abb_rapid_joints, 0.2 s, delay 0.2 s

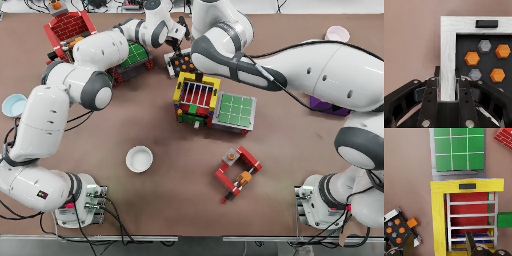R joints 65 22 -18 -89 9 111 147, 426 -1 291, -1 3 -100, -98 19 1, 74. L joints -26 62 -6 -61 -7 134 48, 707 102 39, 9 -25 -97, -95 -32 0, 23. Camera -68 31 1063, 32 0 -95, 1 -100 0
T_ROB_R: MoveAbsJ [64.7,22.0,-17.5,-89.1,8.8,111.5,146.8], vmax, fine, tool0;
T_ROB_R: g_MoveTo 73.9;
T_ROB_L: MoveAbsJ [-25.8,62.2,-6.1,-61.4,-6.6,134.3,47.7], vmax, fine, tool0;
T_ROB_L: g_MoveTo 22.7;

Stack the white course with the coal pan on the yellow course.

T_ROB_R: MoveAbsJ [67.8,5.8,-16.1,-112.5,5.6,124.8,139.2], vmax, fine, tool0;
T_ROB_R: g_MoveTo 73.8;
T_ROB_L: MoveAbsJ [-25.9,58.8,-6.1,-61.5,-6.3,130.5,47.3], vmax, fine, tool0;
T_ROB_L: g_MoveTo 0.0;
